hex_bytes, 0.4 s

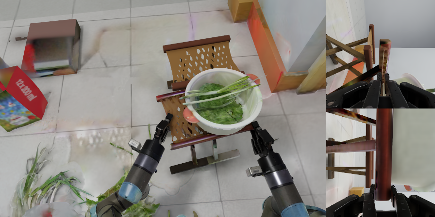R 292 845 365, -25 -2 97, 1 -100 -2, 30. L -12 849 409, 43 -3 90, 0 -100 -3, 8. Camera 1213, -4 88 47, 100 4 0

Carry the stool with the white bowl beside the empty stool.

7217907F98047A47EEFF177278C8F480F7A6802FFB
